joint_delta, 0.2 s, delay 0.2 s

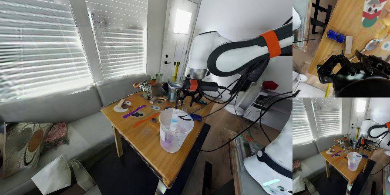R joints -6 -18 8 -140 1 121 70, 437 12 50, -1 0 -100, 93 37 -1, 47. Camera 392 505 371, 47 -70 -54, -83 -56 1

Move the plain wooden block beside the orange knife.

R500507502481499531506499
